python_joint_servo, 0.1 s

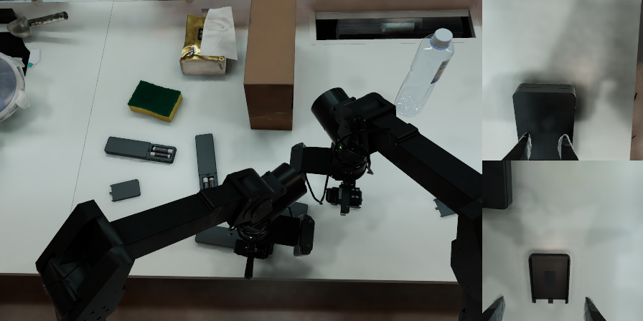R joints 28 115 87 -64 1 -54, 329 -130 58, -2 -1 -100, 99 -14 -2, 55. L joints -50 110 75 -53 -3 48, 230 34 26, 0 0 -100, -99 14 0, 18. Camera -1 4 864, 43 7 -90, 3 -100 -6
right.servo_j([0.485, 2.012, 1.518, -1.120, 0.024, -0.941])
right.gripper.move(0.055)
left.servo_j([-0.874, 1.925, 1.313, -0.923, -0.045, 0.843])
left.gripper.move(0.018)

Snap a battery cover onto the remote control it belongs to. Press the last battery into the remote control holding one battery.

right.servo_j([0.484, 2.023, 1.500, -1.094, 0.024, -0.940])
left.servo_j([-0.854, 1.886, 1.310, -0.933, -0.014, 0.863])
left.gripper.move(0.056)
